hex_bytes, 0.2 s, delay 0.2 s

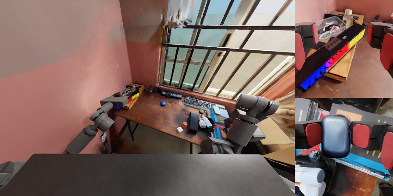R 686 674 300, 38 91 16, -8 20 -98, 16. L -236 560 662, 9 43 90, 100 -1 -10, 106. Base. Head 0 43. Camera 795, 0 68 73, 100 0 0

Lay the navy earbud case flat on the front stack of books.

7F78748137D67EE852EEF800800800800800800000800800800800800
